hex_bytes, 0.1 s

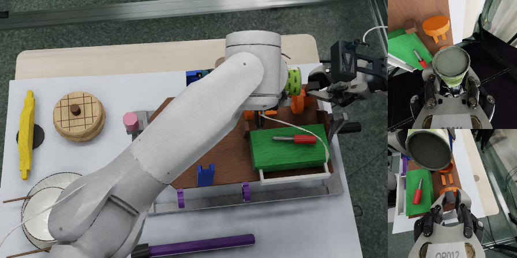R 238 816 417, -84 54 9, 11 0 99, 21. L 156 761 402, 30 87 39, -2 -40 92, 57. Camera 1014, 0 93 37, 100 0 0

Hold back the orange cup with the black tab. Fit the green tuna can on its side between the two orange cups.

800800800800800800FFF7EF7E28898BA844772DEF
